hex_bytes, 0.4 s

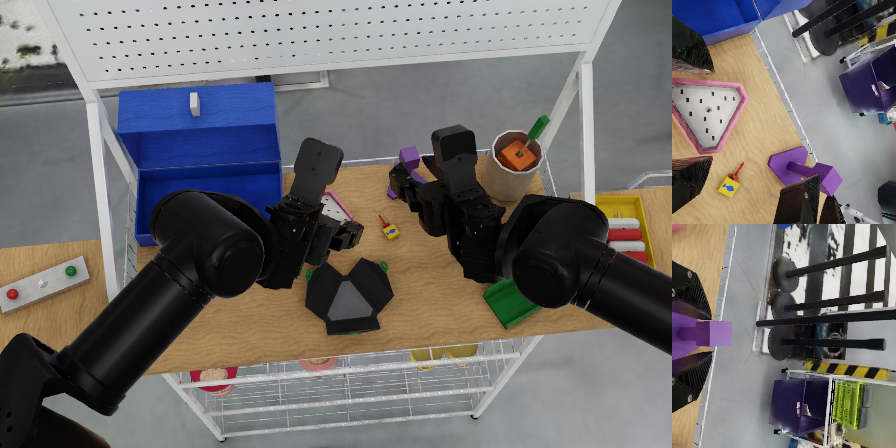R 118 916 539, -23 59 78, 96 0 28, 33. L -10 939 467, 22 79 57, 92 2 -39, 71. Camera 1100, 0 90 43, 100 0 0

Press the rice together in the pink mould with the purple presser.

8007FC879800800800A6B8008018008008008003E2
